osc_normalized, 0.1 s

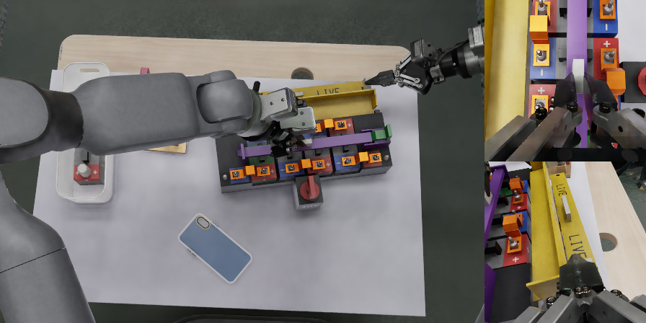R 586 -190 103, -6 85 -52, 100 7 -1, 0. L 454 -61 108, 8 -51 -86, -99 -16 0, 9. Camera 108 43 1230, 26 1 -97, 4 -100 0

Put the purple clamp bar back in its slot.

[0.000, 0.000, 0.000, 0.000, 0.000, 0.000, 1.00, -0.001, -0.001, -0.002, 0.001, 0.007, -0.003, 1.00]
